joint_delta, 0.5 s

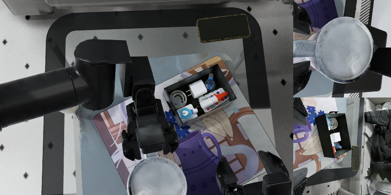R joints 58 -9 -3 -144 -6 27 3, 264 -225 156, 80 12 -59, 14 -99 -1, 82. L joints -76 22 -103 -86 11 -20 -79, 265 -7 173, -53 -9 -84, -16 99 0, 55. Camera 187 10 1065, 24 -1 -97, -4 -100 0

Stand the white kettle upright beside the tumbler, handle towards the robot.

L506499497500495502504501
